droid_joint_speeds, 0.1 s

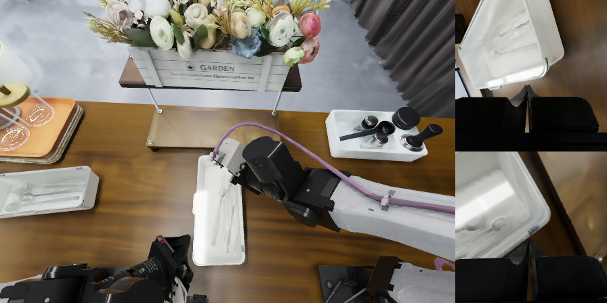R joints 51 88 42 3 7 -18, 261 -40 52, 54 48 -69, 82 -50 29, 0. L joints -88 46 17 -17 -20 45, 90 98 57, 37 -63 -69, -68 33 -66, 0. Camera 63 4 546, 46 0 -89, 0 -100 0

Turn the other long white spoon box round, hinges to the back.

[0.00, -0.01, 0.01, -0.02, -0.02, -0.02, 1.00, 0.01, 0.03, 0.02, 0.00, 0.01, 0.00, 1.00]
